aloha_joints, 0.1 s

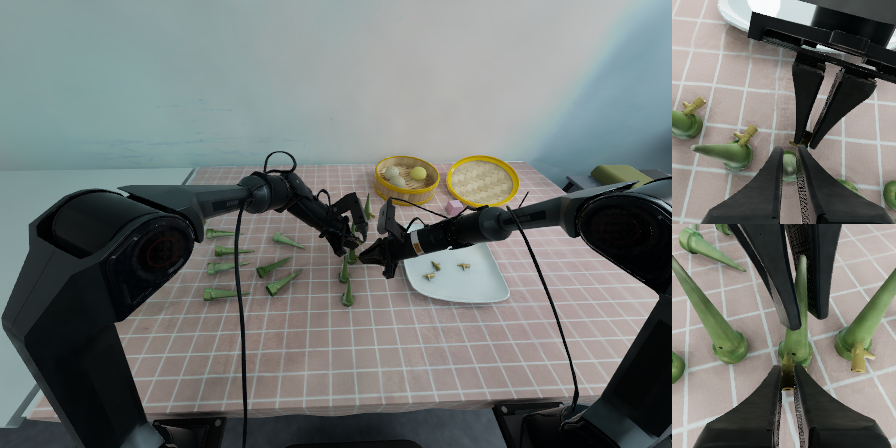R joints 16 114 -56 -91 -43 48, 348 -39 34, 19 76 -62, 96 -27 -2, 7. L joints -26 115 -80 -49 46 90, 365 -6 76, 5 -61 -79, -100 -9 0, 9. Camera 10 49 515, 69 -3 -72, -4 -100 0
[-0.447, 2.005, -1.400, -0.848, 0.807, 1.579, 0.09, 0.276, 1.994, -0.970, -1.581, -0.747, 0.831, 0.07]

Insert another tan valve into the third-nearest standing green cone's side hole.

[-0.448, 2.007, -1.399, -0.841, 0.808, 1.571, 0.00, 0.275, 1.993, -0.968, -1.573, -0.740, 0.829, 0.00]
